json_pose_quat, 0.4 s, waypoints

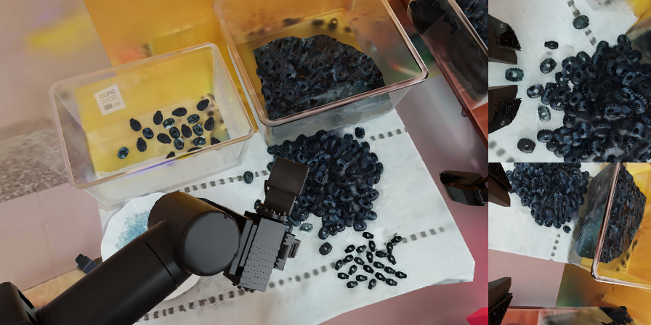R 327 -375 175, 57 8 -82, 19 -98 4, 82. L 354 -75 20, 24 -22 -95, -68 -74 0, 27. Camera 172 46 879, 35 -14 -92, -37 -93 0
{"right": {"position": [0.327, -0.375, 0.175], "rotation": [0.008, -0.948, -0.100, -0.301], "gripper": 0.082}, "left": {"position": [0.354, -0.075, 0.020], "rotation": [0.061, 0.919, -0.359, 0.153], "gripper": 0.027}}

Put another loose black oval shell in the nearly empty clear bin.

{"right": {"rotation": [0.008, -0.949, -0.100, -0.300]}, "left": {"position": [0.354, -0.076, 0.018], "rotation": [0.057, 0.919, -0.359, 0.153], "gripper": 0.000}}
